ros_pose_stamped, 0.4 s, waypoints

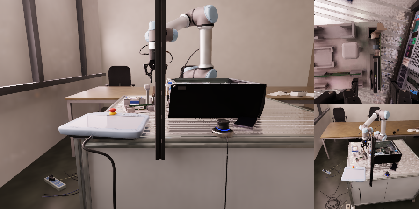R 447 -284 170, 0 0 -100, -24 97 0, 52. Camera 1559 -277 255, -98 0 -20, 0 100 0
pose: {position: {x: 0.4470, y: -0.2837, z: 0.1700}, orientation: {x: -0.120, y: 0.993, z: 0.000, w: 0.002}}
gripper: {position: 0.0522}

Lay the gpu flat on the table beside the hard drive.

pose: {position: {x: 0.4523, y: -0.2739, z: 0.0672}, orientation: {x: -0.119, y: 0.993, z: 0.002, w: 0.002}}
gripper: {position: 0.0519}
